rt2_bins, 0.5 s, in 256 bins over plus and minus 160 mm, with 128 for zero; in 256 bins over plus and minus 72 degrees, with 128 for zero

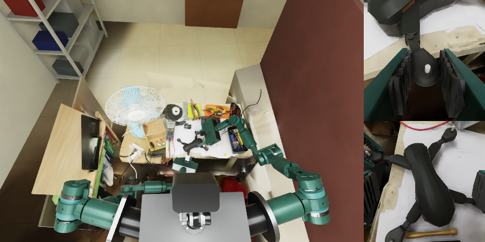R 486 -81 118, -6 65 -76, 99 11 1, 80. L 381 -10 37, 68 -22 -70, -31 -95 0, 24. Camera -89 22 1373, 50 1 -87, -2 -100 -2

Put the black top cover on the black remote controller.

0 127 130 122 128 128 128 0 134 156 126 129 129 99 211
